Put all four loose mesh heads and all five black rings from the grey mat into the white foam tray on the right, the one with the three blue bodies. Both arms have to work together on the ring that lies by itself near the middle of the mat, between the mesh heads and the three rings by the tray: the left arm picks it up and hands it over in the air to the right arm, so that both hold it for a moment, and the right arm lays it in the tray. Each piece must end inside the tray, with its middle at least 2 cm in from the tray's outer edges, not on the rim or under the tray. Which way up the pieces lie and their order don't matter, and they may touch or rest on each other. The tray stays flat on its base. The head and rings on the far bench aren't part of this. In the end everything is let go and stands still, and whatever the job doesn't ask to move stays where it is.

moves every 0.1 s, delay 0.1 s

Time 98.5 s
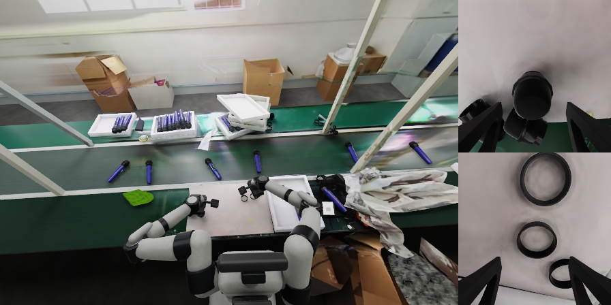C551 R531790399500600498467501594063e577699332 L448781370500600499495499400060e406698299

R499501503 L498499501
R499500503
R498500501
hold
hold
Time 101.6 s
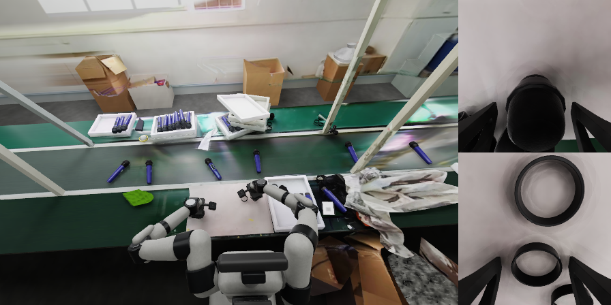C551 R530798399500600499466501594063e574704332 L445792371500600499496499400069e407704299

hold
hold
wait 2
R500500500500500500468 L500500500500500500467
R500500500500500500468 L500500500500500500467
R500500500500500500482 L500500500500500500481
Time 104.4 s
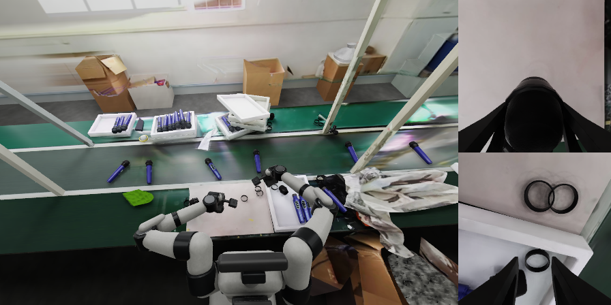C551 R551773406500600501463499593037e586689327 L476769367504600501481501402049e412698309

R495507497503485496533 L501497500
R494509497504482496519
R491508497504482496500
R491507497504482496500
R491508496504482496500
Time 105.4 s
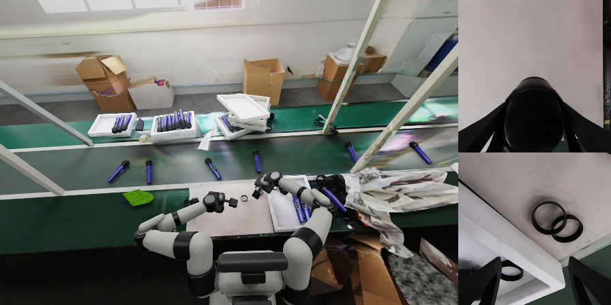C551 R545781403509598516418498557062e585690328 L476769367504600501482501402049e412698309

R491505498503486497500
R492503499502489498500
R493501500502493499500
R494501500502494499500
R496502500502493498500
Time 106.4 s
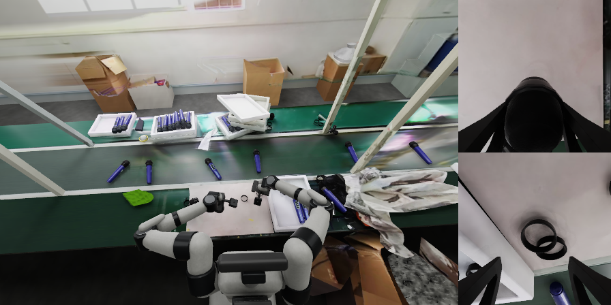C551 R541785401509597525405500532062e583690329 L476769367504600501481501402049e412698309

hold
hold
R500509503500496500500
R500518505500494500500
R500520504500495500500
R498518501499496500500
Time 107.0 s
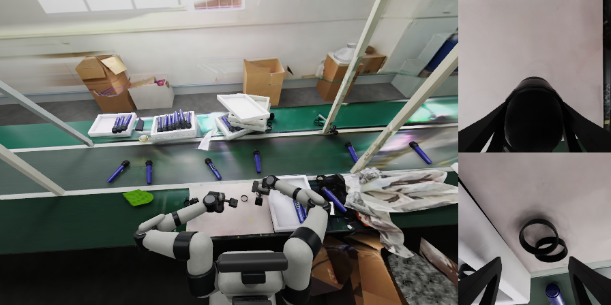C551 R542789403508596526403501525062e581692330 L476769367504600501481501402049e412698309

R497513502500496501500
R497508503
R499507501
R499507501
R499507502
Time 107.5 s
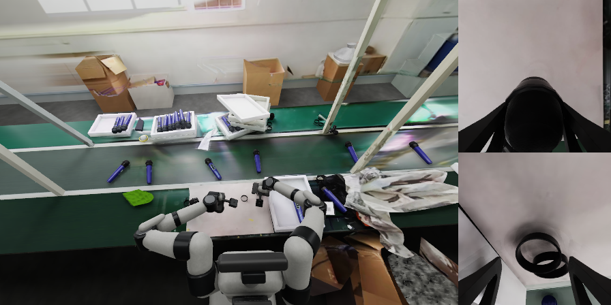C551 R542794404507596527402501522062e579696331 L476769367504600501481501402049e412698309

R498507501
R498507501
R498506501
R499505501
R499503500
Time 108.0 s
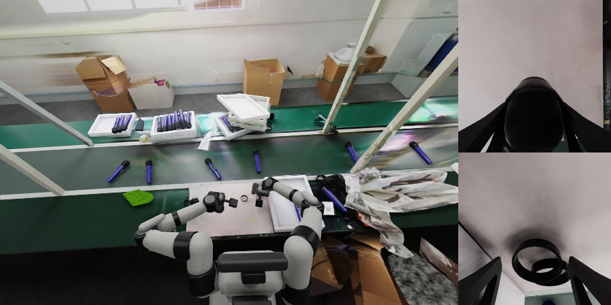C551 R541796405506596527402500522062e578697331 L476769367504600501481501402049e412698309

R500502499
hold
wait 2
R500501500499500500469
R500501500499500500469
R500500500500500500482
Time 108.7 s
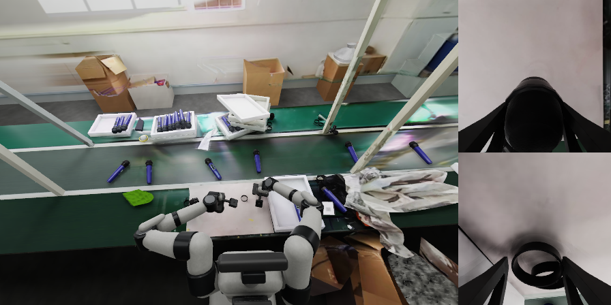C551 R542797405506596526402500522040e577698332 L476769367504600501481501402049e412698309

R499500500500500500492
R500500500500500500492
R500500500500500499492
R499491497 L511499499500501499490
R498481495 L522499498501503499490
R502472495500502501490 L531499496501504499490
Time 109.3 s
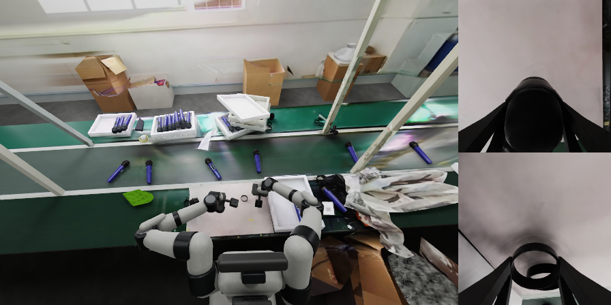C551 R538795403505597525402500520040e579696331 L480768367505600501480502402049e414699311

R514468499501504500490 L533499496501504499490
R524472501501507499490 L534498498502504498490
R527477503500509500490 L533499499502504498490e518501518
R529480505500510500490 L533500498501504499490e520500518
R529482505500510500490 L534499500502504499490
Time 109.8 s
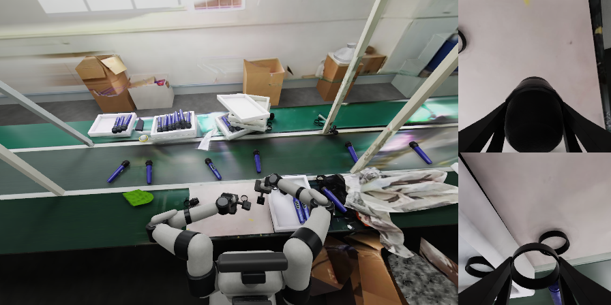C551 R547783403507597525405499530040e585689328 L497768364508600501472503404049e422702318

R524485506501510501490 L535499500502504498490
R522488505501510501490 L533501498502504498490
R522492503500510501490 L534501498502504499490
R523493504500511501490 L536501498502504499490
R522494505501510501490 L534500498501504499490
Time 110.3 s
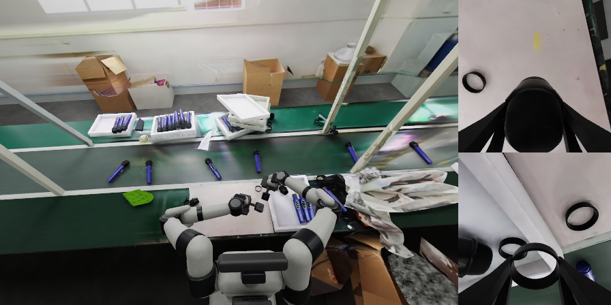C551 R556777406508597525411496545040e588685325 L517767363512599504465508407049e434706326

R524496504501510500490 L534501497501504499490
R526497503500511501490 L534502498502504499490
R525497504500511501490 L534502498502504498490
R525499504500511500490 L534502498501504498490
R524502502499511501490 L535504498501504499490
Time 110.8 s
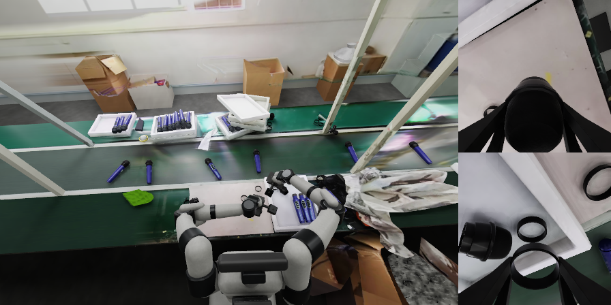C551 R565775409511596525418494557040e590685324 L532767362514599505459511409049e446709331

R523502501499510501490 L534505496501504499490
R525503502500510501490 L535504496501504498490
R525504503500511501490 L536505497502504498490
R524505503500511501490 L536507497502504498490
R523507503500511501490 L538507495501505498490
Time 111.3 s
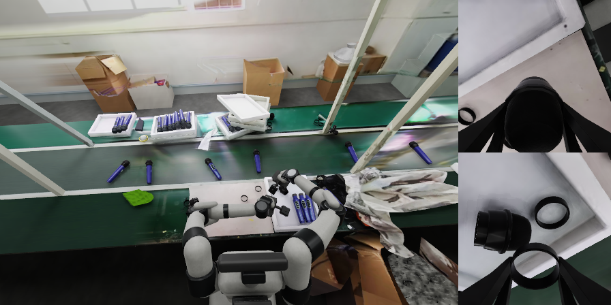C551 R575777411513596524428492569040e591687324 L550769360517598506454513412049e460712334

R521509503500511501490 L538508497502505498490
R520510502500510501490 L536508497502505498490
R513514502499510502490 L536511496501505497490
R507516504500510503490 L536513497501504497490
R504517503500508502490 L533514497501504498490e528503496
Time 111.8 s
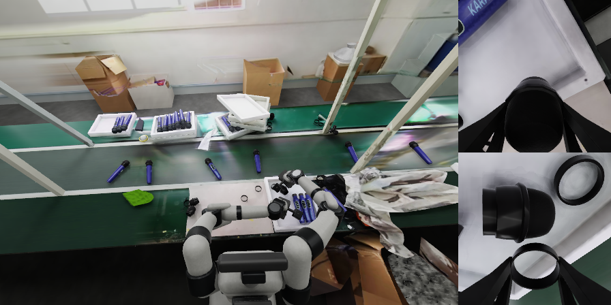C551 R584782413515596522442491581040e590690324 L567774360520598507448517416049e474715334

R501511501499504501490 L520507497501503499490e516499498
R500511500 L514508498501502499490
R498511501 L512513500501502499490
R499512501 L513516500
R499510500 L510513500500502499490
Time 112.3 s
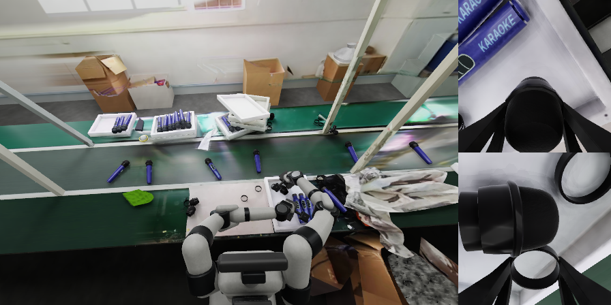C551 R586787414516596521446491583040e588694326 L575779359522597507445518419049e482716332

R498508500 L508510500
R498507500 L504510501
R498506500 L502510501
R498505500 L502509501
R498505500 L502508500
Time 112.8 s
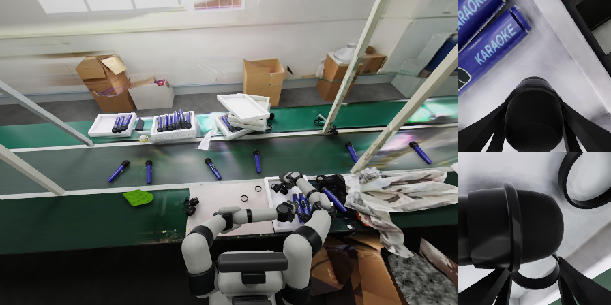C551 R586789415516597521446491583040e586696327 L578783359522597507444519419049e484718331

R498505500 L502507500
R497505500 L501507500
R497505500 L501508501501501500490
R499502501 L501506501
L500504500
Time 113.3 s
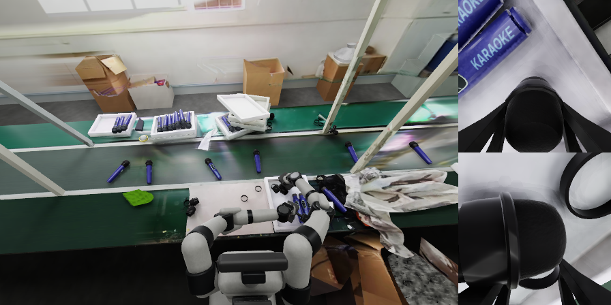C551 R586791414516597520445492583040e586697328 L578785359522597507443519420049e485719330

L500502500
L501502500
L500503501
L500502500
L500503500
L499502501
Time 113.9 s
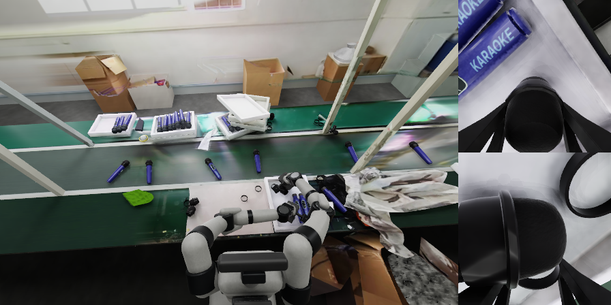C551 R586791415516597520445491583040e586697328 L579785359523597507443519420049e485719330

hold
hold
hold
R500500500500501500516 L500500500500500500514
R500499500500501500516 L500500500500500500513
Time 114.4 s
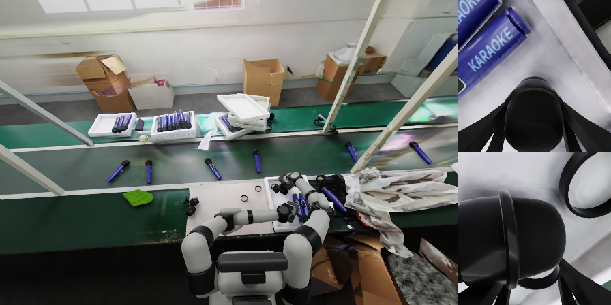C551 R586791415516597520445491583043e586697328 L578785359523597507443519420050e485719330

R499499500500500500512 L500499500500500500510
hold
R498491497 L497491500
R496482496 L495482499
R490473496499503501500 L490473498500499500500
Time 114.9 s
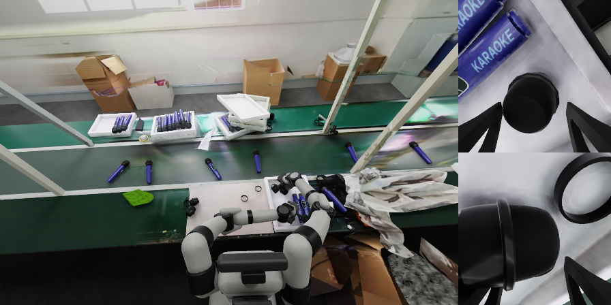C551 R582789414514597520444491582054e587695327 L579782359524597508442521421060e483718331

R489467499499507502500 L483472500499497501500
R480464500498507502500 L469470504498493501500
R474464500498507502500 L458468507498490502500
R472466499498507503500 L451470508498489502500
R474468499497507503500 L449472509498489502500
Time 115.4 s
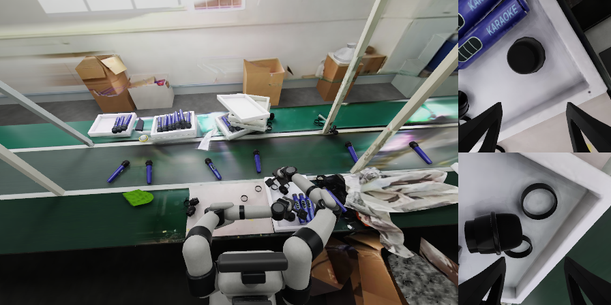C551 R569771414511598515456491589054e588687326 L562764360523597509453519414060e470712335

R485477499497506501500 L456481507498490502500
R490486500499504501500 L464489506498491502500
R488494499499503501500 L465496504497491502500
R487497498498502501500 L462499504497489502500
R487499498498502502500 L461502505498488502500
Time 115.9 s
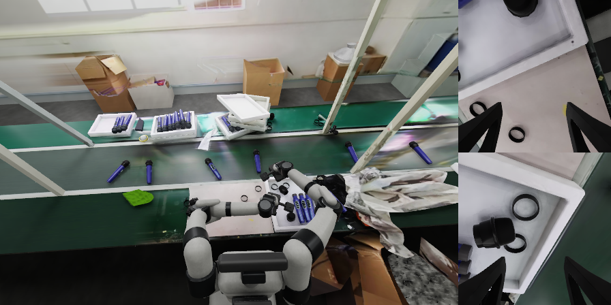C551 R565766414511599513462492592054e587684326 L546759362519598510466516407060e457708335

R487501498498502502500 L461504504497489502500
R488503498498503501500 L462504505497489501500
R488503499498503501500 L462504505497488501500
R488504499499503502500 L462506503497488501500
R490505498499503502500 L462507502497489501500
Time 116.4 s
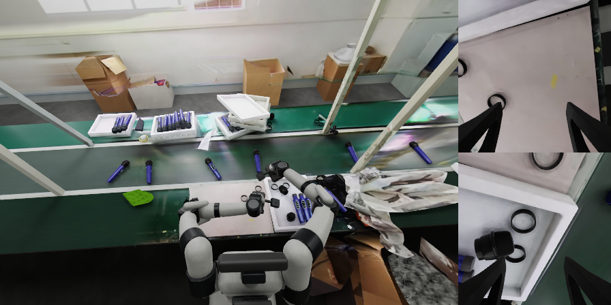C551 R559766414510599511465493594054e585685328 L528761364515598510484513402060e445708332

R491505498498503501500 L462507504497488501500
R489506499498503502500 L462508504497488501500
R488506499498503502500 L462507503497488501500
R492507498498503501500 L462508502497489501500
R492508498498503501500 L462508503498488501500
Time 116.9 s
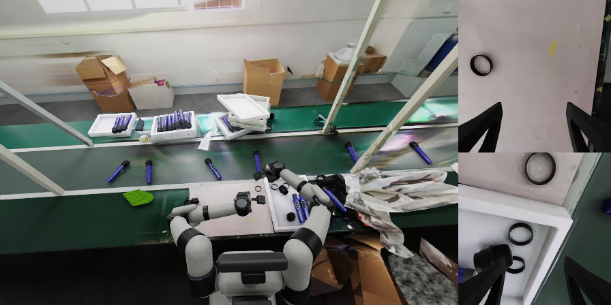C551 R555768414509599509470494595054e583687330 L510764366512599509503509400060e434709326

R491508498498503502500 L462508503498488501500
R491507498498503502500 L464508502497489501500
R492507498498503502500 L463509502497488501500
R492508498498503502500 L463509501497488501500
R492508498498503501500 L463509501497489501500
